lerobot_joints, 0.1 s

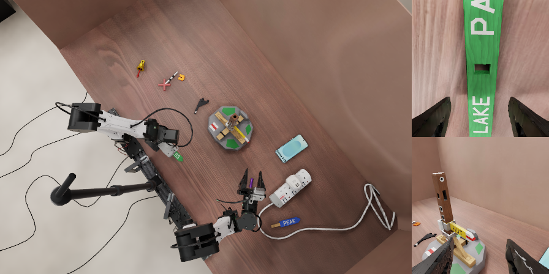R joints -20 90 25 74 -67 11, 351 -210 219, 68 73 4, 73 -68 -8, 46. L joints -43 72 30 -47 0 37, 123 140 22, 1 -1 -100, -98 -20 -1, 55. Camera 181 -132 1406, 8 12 -99, 81 -58 0
{"right_j1.pos": -20.0, "right_j2.pos": 89.8, "right_j3.pos": 24.6, "right_j4.pos": 73.6, "right_j5.pos": -67.3, "right_j6.pos": 11.4, "right_grip.pos": 47, "left_j1.pos": -42.7, "left_j2.pos": 72.5, "left_j3.pos": 29.9, "left_j4.pos": -47.2, "left_j5.pos": 0.3, "left_j6.pos": 37.1, "left_grip.pos": 56}

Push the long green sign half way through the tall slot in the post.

{"right_j1.pos": -20.0, "right_j2.pos": 89.8, "right_j3.pos": 24.6, "right_j4.pos": 73.6, "right_j5.pos": -67.3, "right_j6.pos": 11.4, "right_grip.pos": 48, "left_j1.pos": -42.4, "left_j2.pos": 74.0, "left_j3.pos": 29.2, "left_j4.pos": -45.8, "left_j5.pos": 0.2, "left_j6.pos": 37.4, "left_grip.pos": 56}
